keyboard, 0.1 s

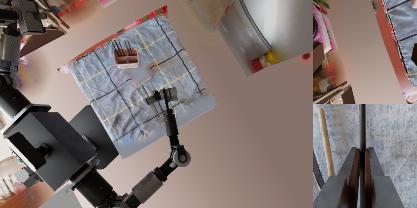R 1 1375 86, 0 100 0, 92 0 40, 4. L -520 972 453, 39 87 30, 21 24 -95, 74. Camera 1387, 0 100 4, 100 0 0

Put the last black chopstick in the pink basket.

R> r3 x4
